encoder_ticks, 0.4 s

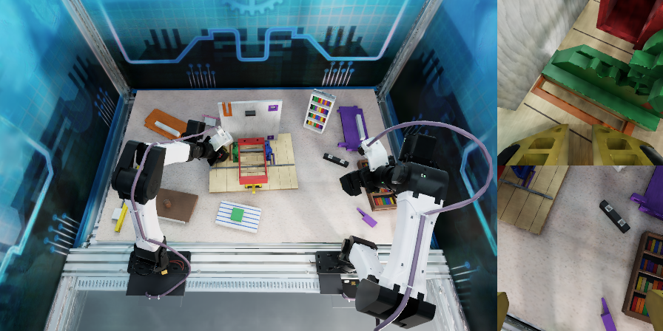R joints -20 54 68 -78 -23 -38, 199 -305 252, 52 24 -82, 41 -91 0, 92. L joints -15 114 61 -2 29 34, 412 107 25, 35 -59 -72, -86 -51 0, 13. Camera -152 -7 942, 48 2 -88, 0 -100 -2
1824,2661,2823,1163,1783,1618,92,1875,3339,2739,2023,2374,2437,13

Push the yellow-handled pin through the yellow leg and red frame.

1824,2661,2823,1163,1783,1618,93,1977,3119,2592,1974,2283,2327,38
